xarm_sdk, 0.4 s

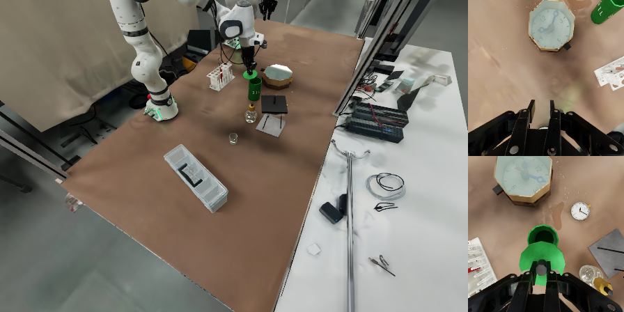R 406 -140 211, 8 14 -99, 86 -51 0, 21. L 306 315 339, 0 0 -100, -55 -83 0, 30. Camera 852 -1125 857, -29 49 -82, 88 48 -2
right.set_servo_cartesian([406.3, -140.0, 211.1, 180.0, -9.2, 59.6])
right.set_gripper_position(202)
left.set_servo_cartesian([305.6, 314.8, 339.0, 179.8, -0.1, -33.4])
left.set_gripper_position(290)

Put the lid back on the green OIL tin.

right.set_servo_cartesian([412.3, -129.3, 201.6, 180.6, -9.7, 59.3])
right.set_gripper_position(3)
left.set_gripper_position(294)
